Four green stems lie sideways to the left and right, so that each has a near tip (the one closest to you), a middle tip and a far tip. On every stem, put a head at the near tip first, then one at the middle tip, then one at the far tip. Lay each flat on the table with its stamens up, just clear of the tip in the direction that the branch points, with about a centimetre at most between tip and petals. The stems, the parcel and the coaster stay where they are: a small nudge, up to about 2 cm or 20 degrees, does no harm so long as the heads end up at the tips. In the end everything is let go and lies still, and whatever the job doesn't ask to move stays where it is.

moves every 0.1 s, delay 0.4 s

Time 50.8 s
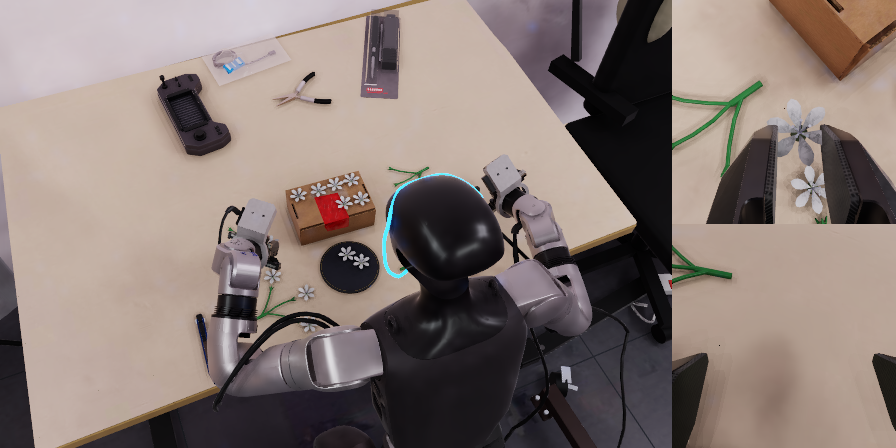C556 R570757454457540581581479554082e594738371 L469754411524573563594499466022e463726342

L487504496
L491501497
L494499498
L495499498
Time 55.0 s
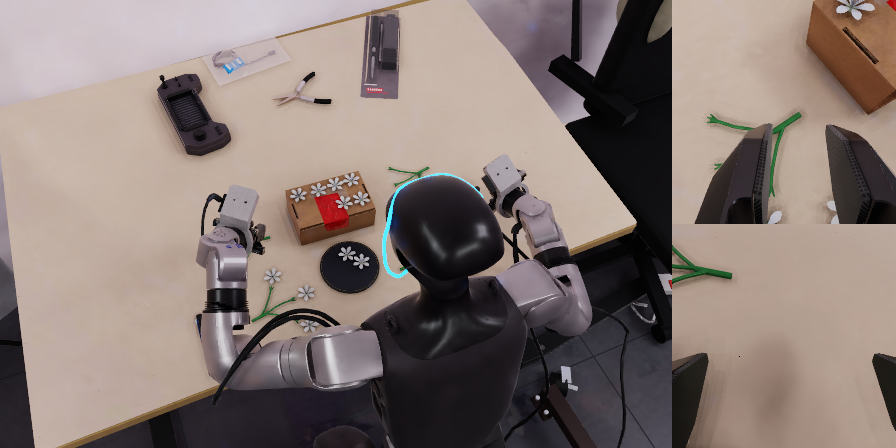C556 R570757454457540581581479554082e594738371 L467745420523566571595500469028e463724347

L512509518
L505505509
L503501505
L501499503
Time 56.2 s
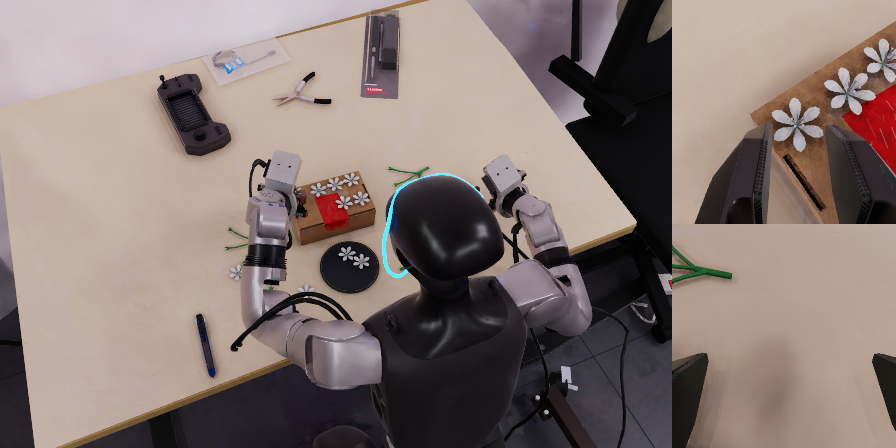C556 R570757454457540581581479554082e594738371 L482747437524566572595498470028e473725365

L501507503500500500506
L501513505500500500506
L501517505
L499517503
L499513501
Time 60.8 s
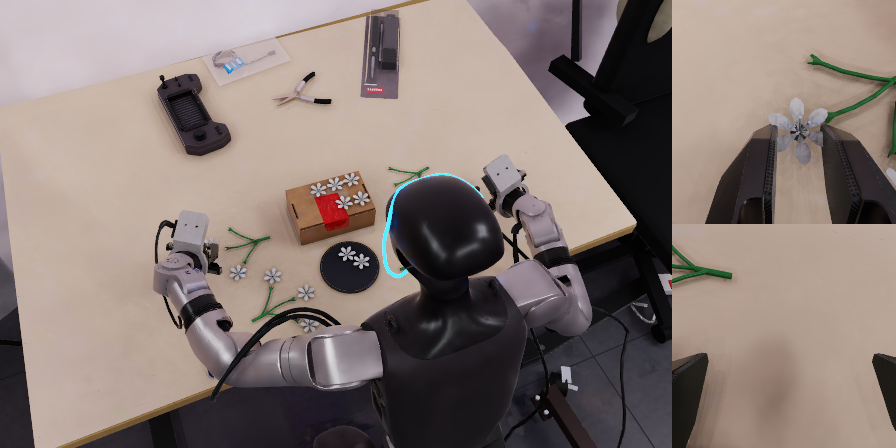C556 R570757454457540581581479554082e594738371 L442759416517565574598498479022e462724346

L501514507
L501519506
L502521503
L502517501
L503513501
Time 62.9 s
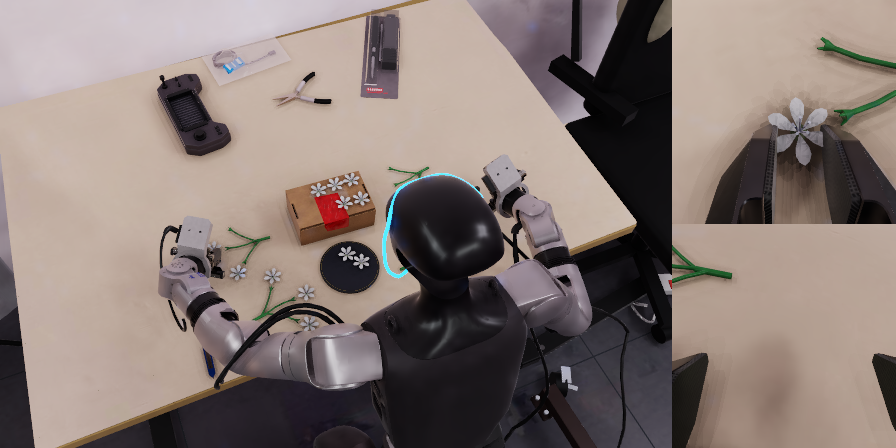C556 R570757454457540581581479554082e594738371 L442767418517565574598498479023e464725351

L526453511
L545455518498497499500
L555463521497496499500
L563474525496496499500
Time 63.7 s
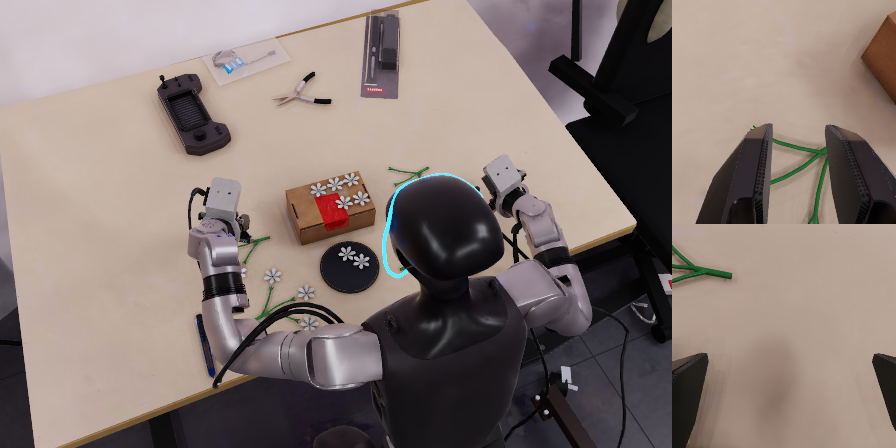C556 R570757454457540581581479554082e594738371 L459748426515566573598499480027e465724353

L537507517497496502500
L519508512498496502500
L514507509
L505503506
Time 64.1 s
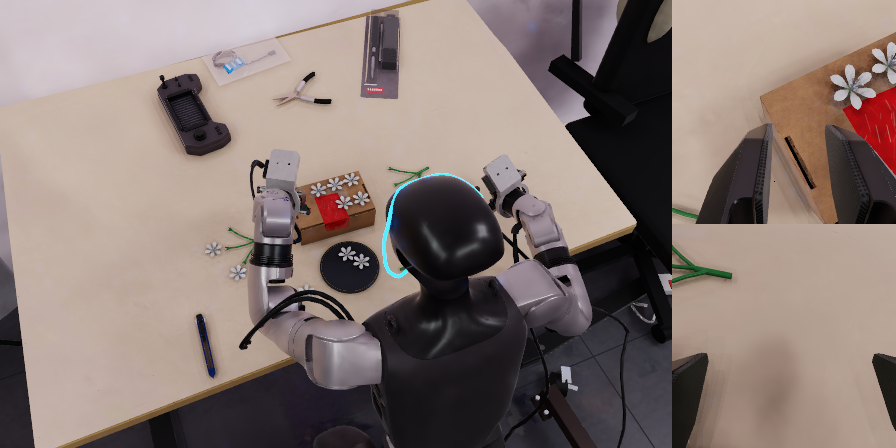C556 R570757454457540581581479554082e594738371 L484745436514570570599497483027e477726367

L503500503
L501498502
L502498501
L501498501
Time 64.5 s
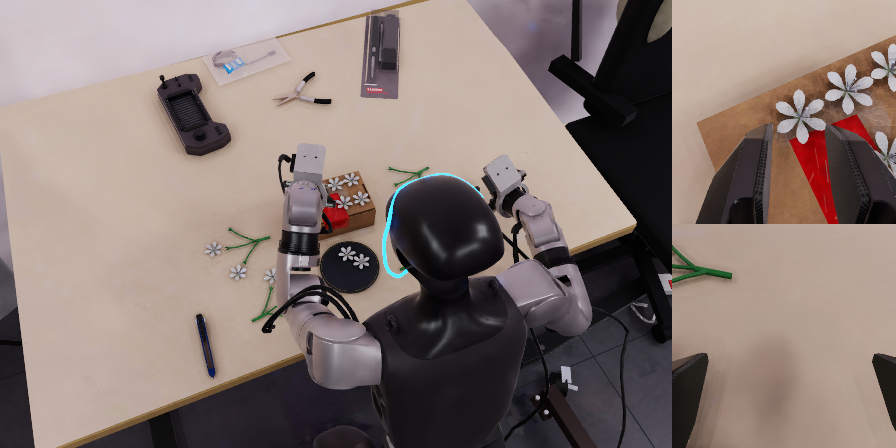C556 R570757454457540581581479554082e594738371 L492748440511572569599498487027e485727372

L501498501
L501498501
hold
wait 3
L501505504500500500507
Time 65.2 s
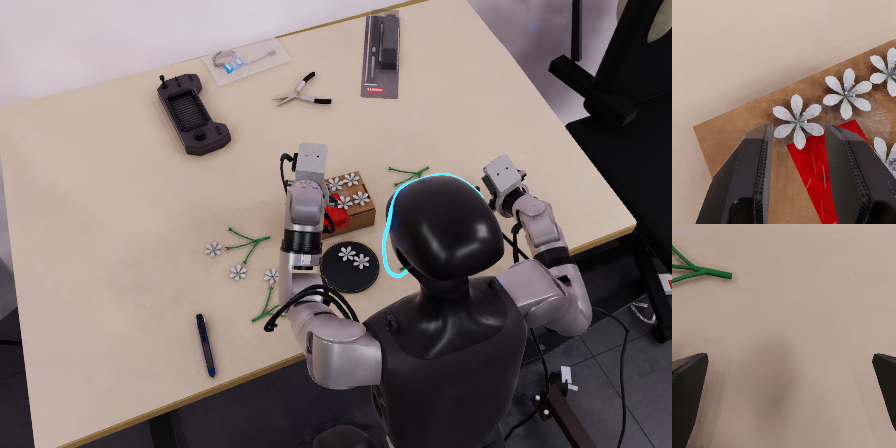C556 R570757454457540581581479554082e594738371 L492748440510572569599499487027e486727373

L501511507500500500507
L501515507
L500515504
L500513501
L500512499
L501508499
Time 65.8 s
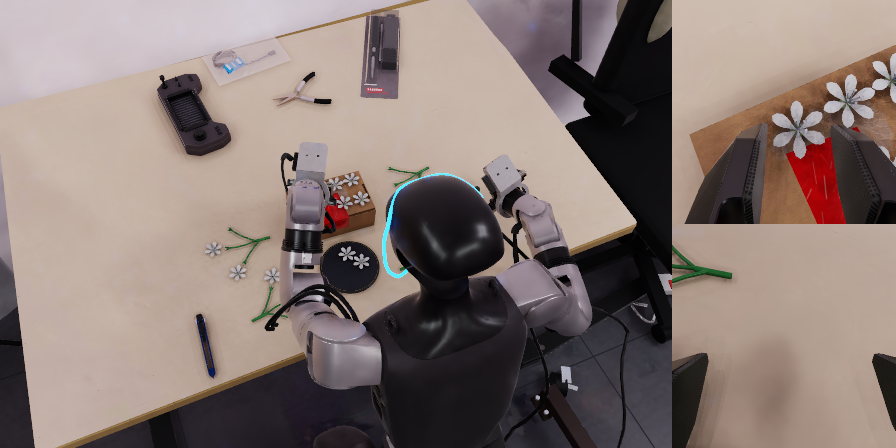C556 R570757454457540581581479554082e594738371 L492749442510571570599499487033e486727373

L500506499
L500505498
L500505498
L500504498
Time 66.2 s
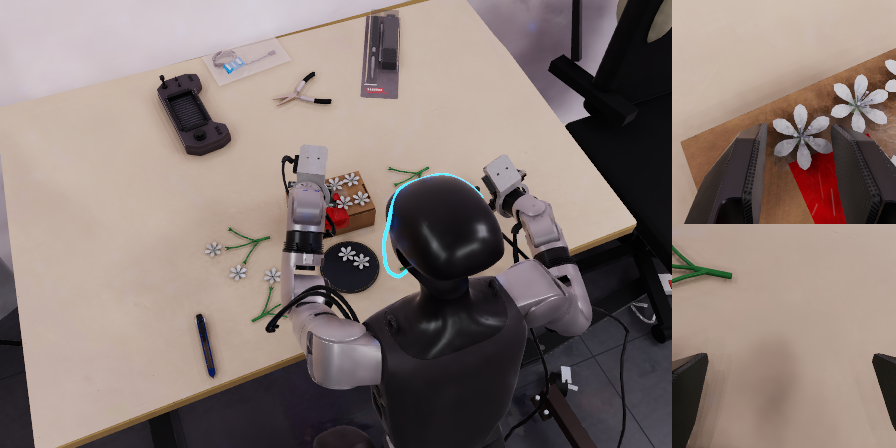C556 R570757454457540581581479554082e594738371 L492752443510571570599499488033e487727372

L500504499
L500503499
L500502499
hold
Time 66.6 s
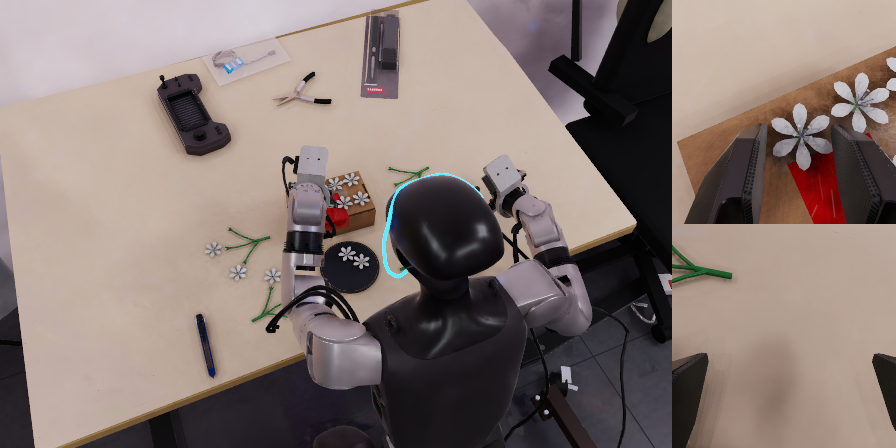C556 R570757454457540581581479554082e594738371 L492752443510571570599499487033e487728372

hold
hold
L500501500500500500479
L500501500500500500479
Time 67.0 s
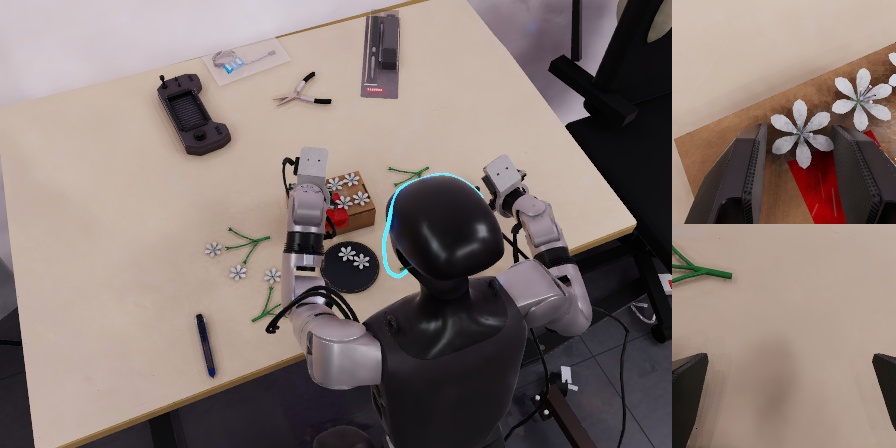C556 R570757454457540581581479554082e594738371 L492753443510571569599499487033e487728372

L500500500500500500488
L500500500500500500491
L494492498500497500491
L488484497500494500491
L467483491500482500490
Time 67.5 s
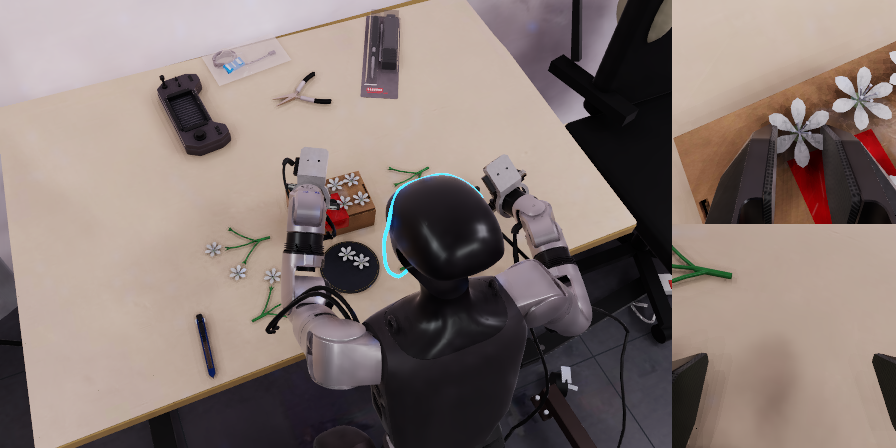C556 R570757454457540581581479554082e594738371 L492753443510572569599499487022e487728372

L449486488501472500490
L434497483501465500490
L428507480500463500490
L427514481500464500490
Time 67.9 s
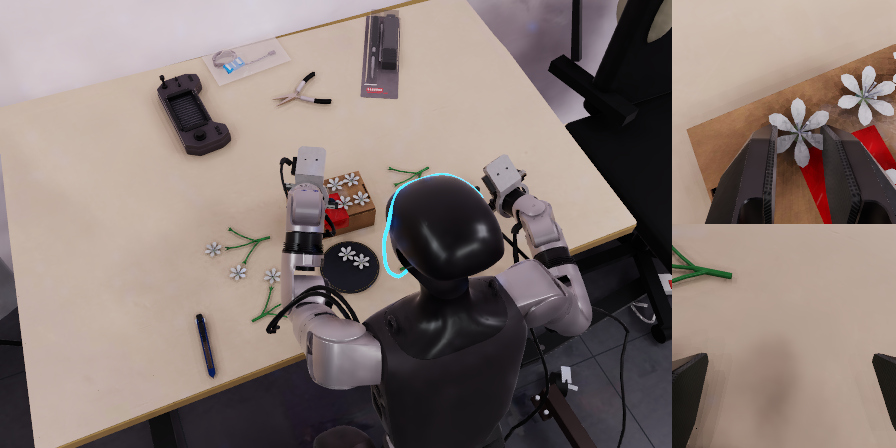C556 R570757454457540581581479554082e594738371 L490751441506572569600499492022e487728372

L428517483500466500490
L440520486499473500490
L452520489499480500490
L467512496501489501490
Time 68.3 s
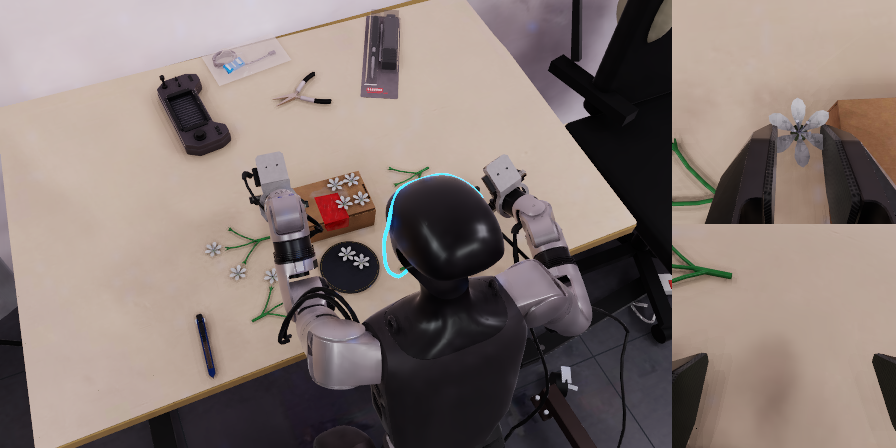C556 R570757454457540581581479554082e594738371 L469751436479572566595499531022e488729371

L477508499501495502490
L488502502
L495499502
L499497503
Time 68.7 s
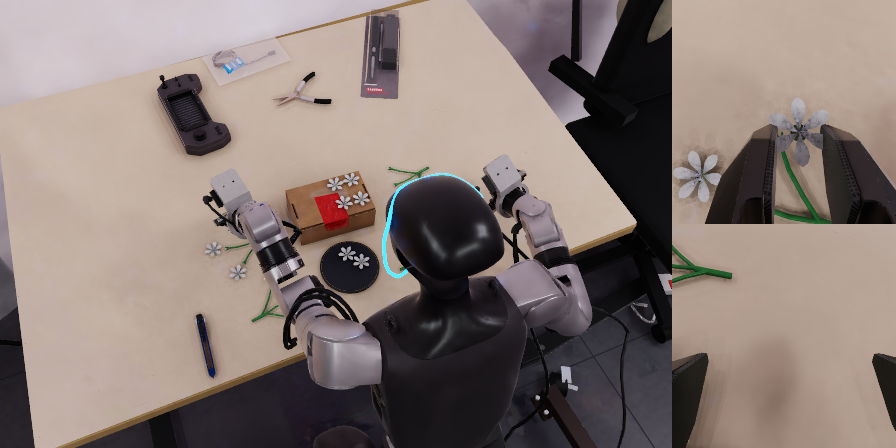C556 R570757454457540581581479554082e594738371 L449758431461573556581499558022e486729370

L499495503
L499496502
L499496502
L499496502
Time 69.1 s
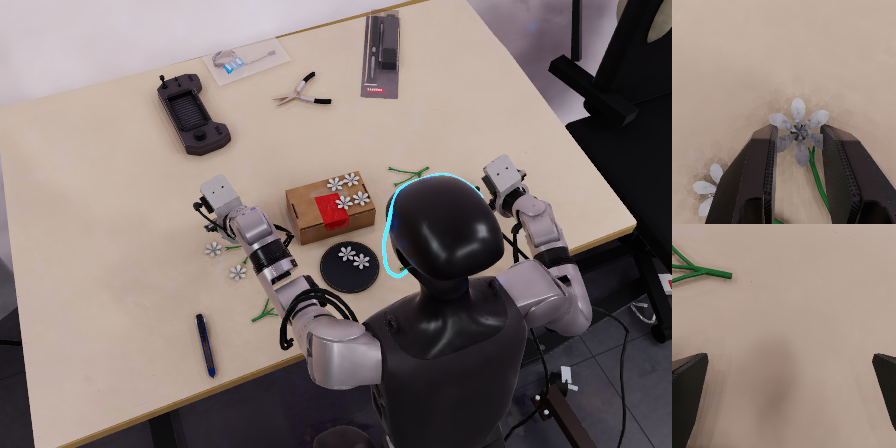C556 R570757454457540581581479554082e594738371 L445761431459573555579500561022e484729370

L499497502
L500498501
hold
hold
hold
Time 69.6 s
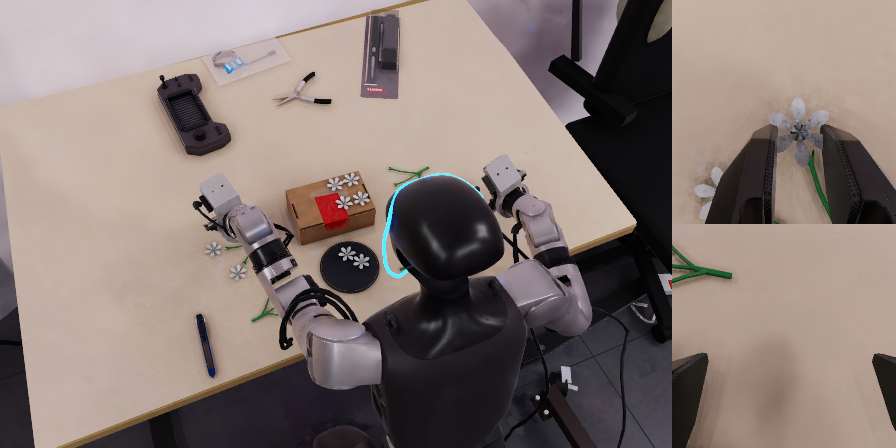C556 R570757454457540581581479554082e594738371 L445760431458572555579500561022e484729370

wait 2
L498508503
L495515506
L495519506
L496517504
L498512502
L498509501
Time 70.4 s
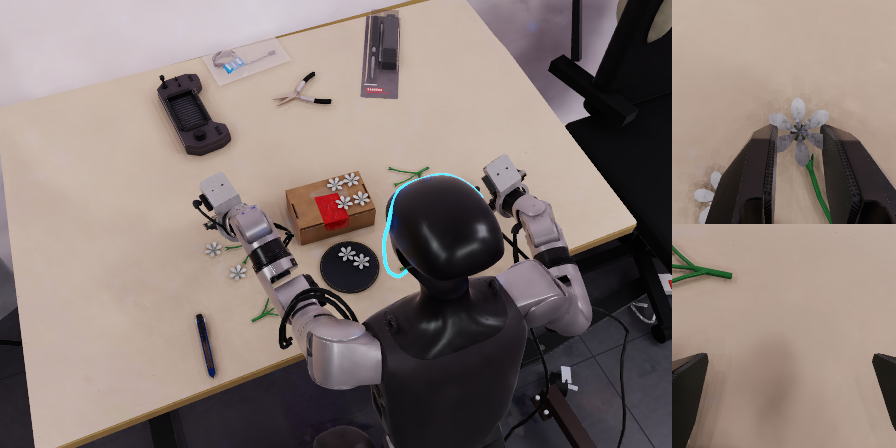C556 R570757454457540581581479554082e594738371 L445761432458572555580500560022e484728370

L498504501
L498502500
L498500500
L498499500
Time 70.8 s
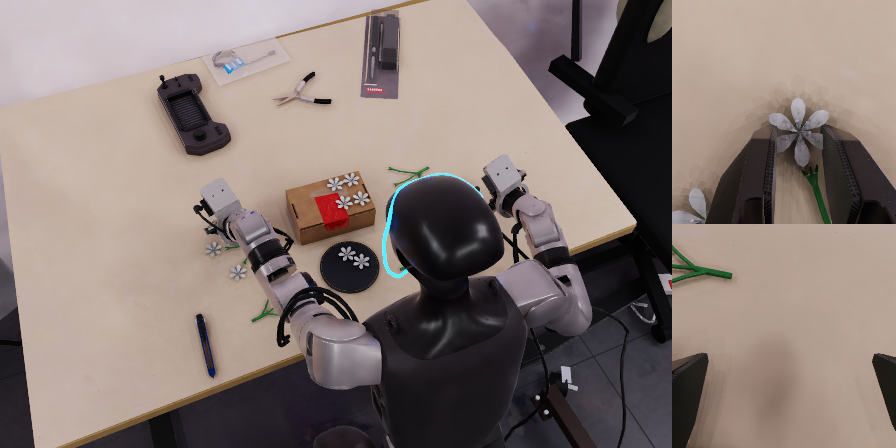C556 R570757454457540581581479554082e594738371 L444766433458572555580500560022e483727371

hold
L498499500
hold
hold
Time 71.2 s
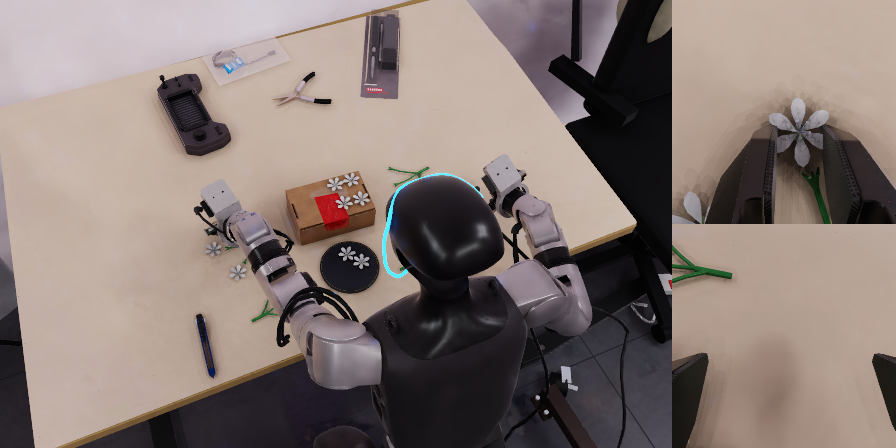C556 R570757454457540581581479554082e594738371 L444767433458572555580500560022e483727371

hold
hold
R493492495498497499460 L500500500500500500514
R487484490497494498460 L500500500500500500505
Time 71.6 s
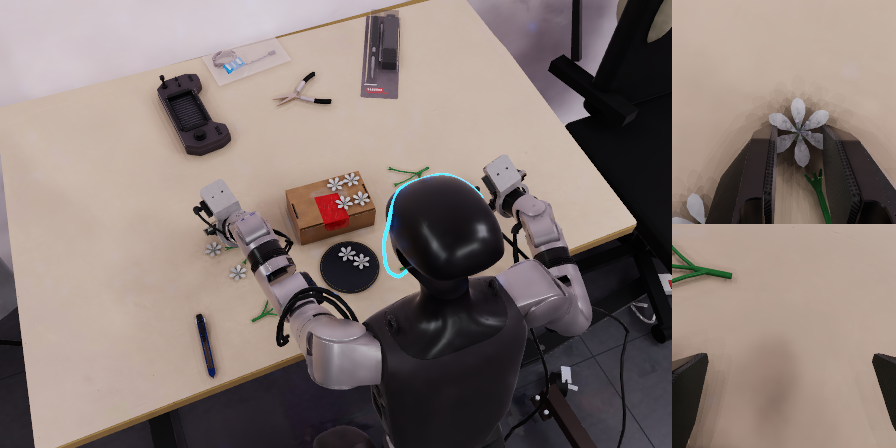C556 R570757454457540581581479554082e594738371 L444767433458572555580500560022e483727371

R468482474493485496466 L500489499
R453486461489478495485 L500478498501501500500
R440494450486473494495 L497461486502507500500
R435501446484471493500 L495450475504514501500
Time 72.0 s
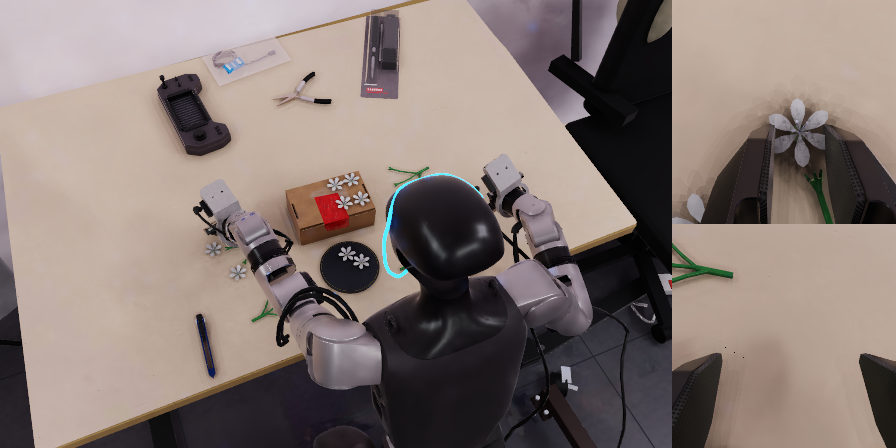C556 R570756453456541580580479555058e595737371 L443767433458572555580500560027e483727371

R434506445484471493500 L493455456506524502500
R436510444484472492500 L496466446508532502500
R438515443484474492500 L497479440509535502500
R439518443485475491500 L500485442510536501500
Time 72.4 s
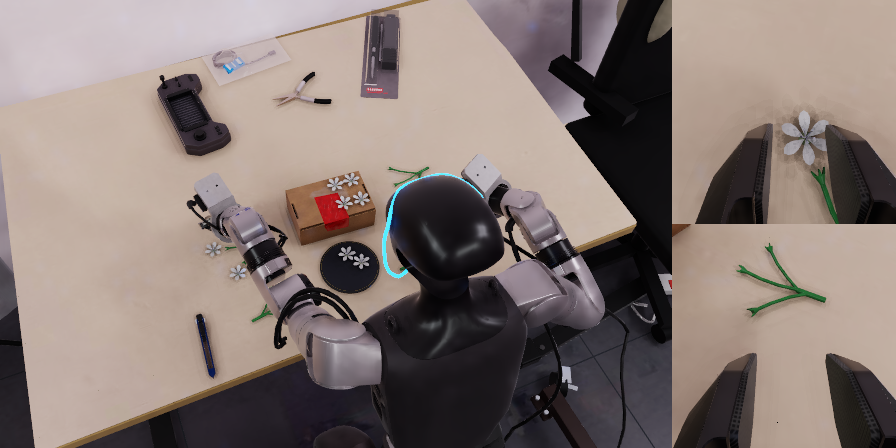C556 R554751441441553561563482576034e598734373 L441758430459570558582500558027e480728367

R448520450487480493500 L499489452510528499500
R457520457490484494500 L494488459510520500500
R472516471494491495500 L494489473509510499500
R480512481496495497500 L491492477506504500500
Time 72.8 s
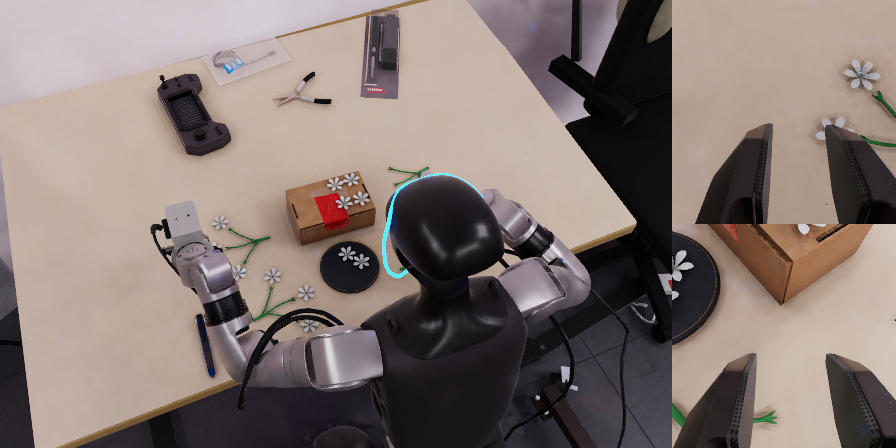C556 R530752424430565530533492594034e593733383 L435749409478566572596501528027e467730345

R492509492498499497500 L494493488504500500500
R496505497 L494496491
R499502501 L495497495
L496498495
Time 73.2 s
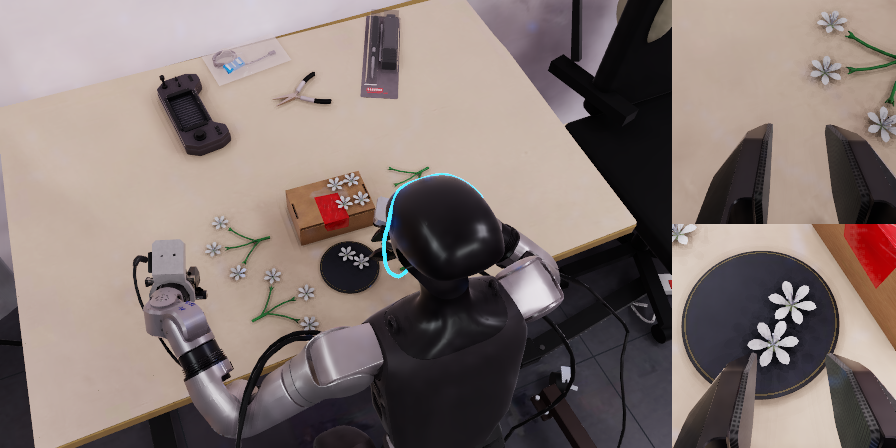C556 R516757410429570511515500599034e582735388 L435747396497560580600499504027e464728328

L496499495
L496499495
L496499496
L497500497
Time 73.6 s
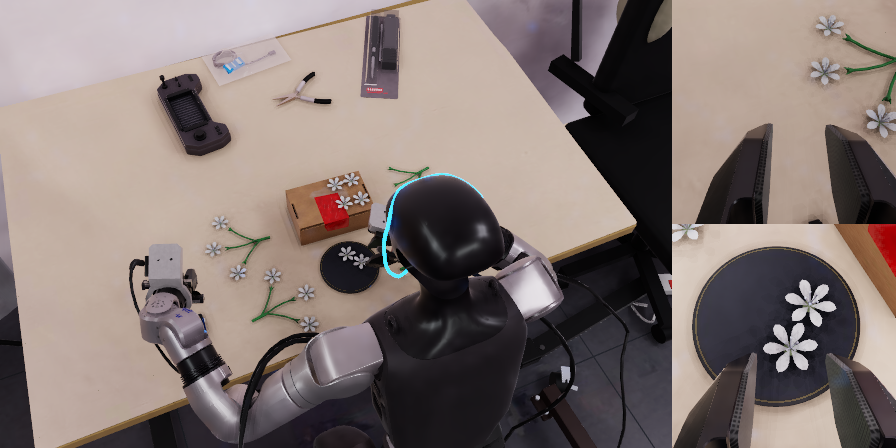C556 R514758409431572509515501599034e581736388 L434746395498558581600499503027e464728326

L498500498
hold
hold
hold
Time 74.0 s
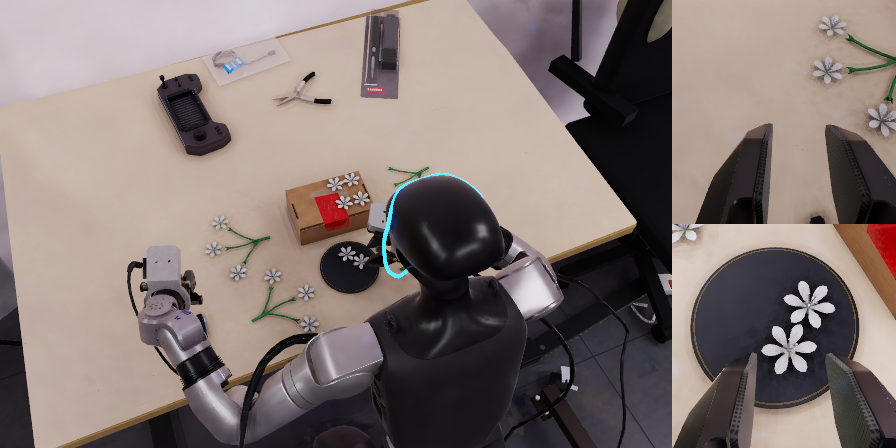C556 R514758409431572510515501599034e580736389 L434746394497558582600499504027e464728326

hold
R496506500
R492513501
R491515501
R494516501
R498513500
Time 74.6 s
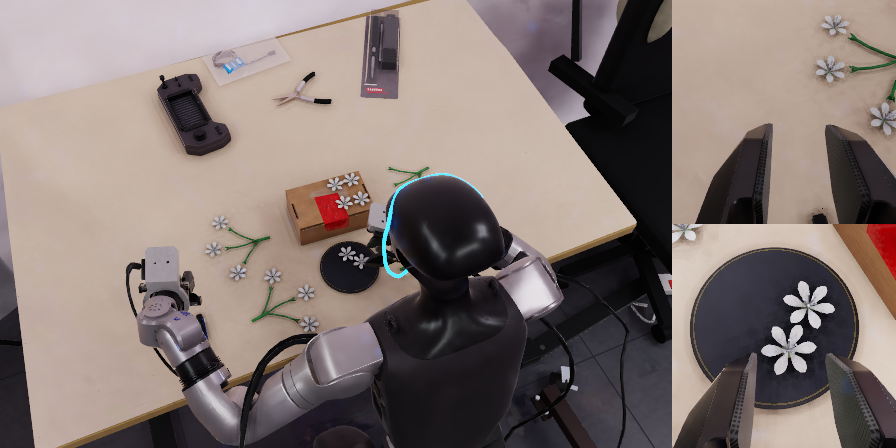C556 R514759409431572510515501599034e580736389 L433746394497558582600499505027e464727325

R499510499
R499505499
R500502499
hold
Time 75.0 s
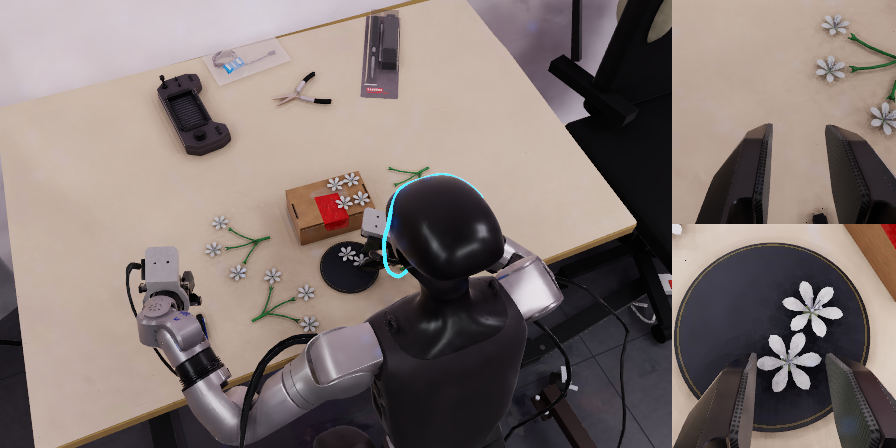C556 R512763410431572510515501599034e579737388 L433746394497558582600499505027e464727325

hold
hold
R500501499499500501478
R500500499500499501478
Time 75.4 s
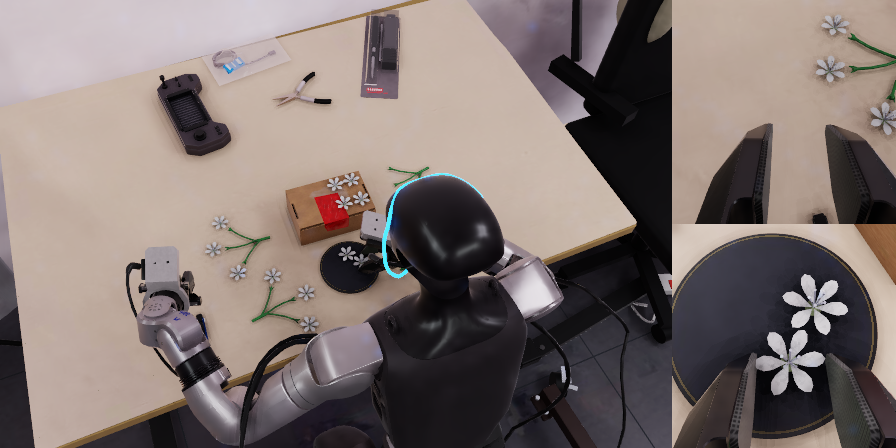C556 R512765410431572510515501599034e579737387 L433746394497558582600499505027e464727325

R500500500500499501488
R501500501500500500491
R504491500499500499491
R508481499499500499491
R527472495500498500490
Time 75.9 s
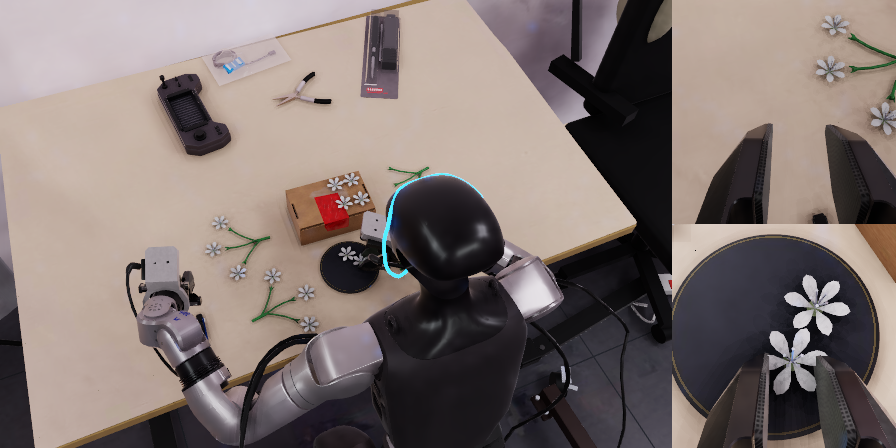C556 R511765409431571510515501599022e580737387 L433746394497558582600499505027e464727325

R543469492501496502490
R559476490501496502490
R561481488501494503490
R562487489502494504490
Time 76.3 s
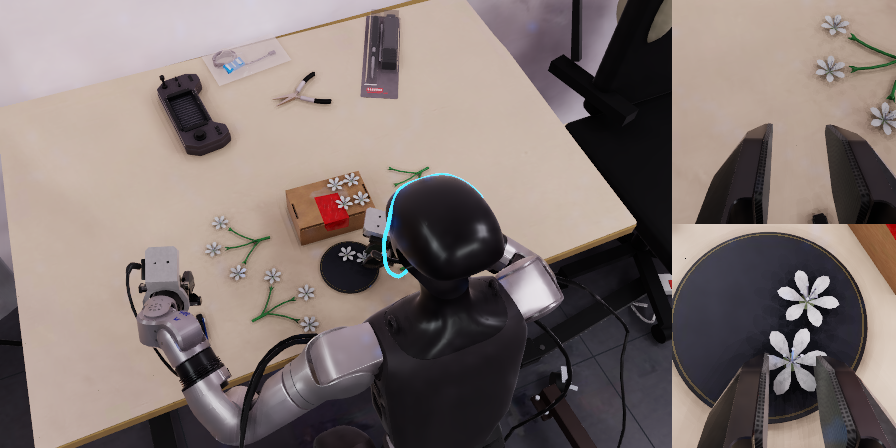C556 R514762410432573510515501599022e582736387 L433746394497558582600499505027e464727325

R560490492504493505490
R549493497506494505490
R543497505508496503490
R529499505506497502490
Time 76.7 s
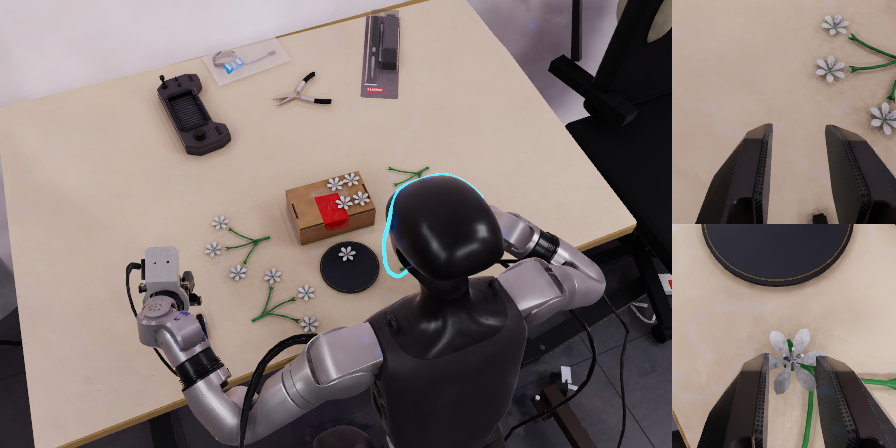C556 R537759405433574506513505599022e599728378 L433746394497558582600499505027e464727325

R522502503504499501490
R511501503
R506501502
R503500501
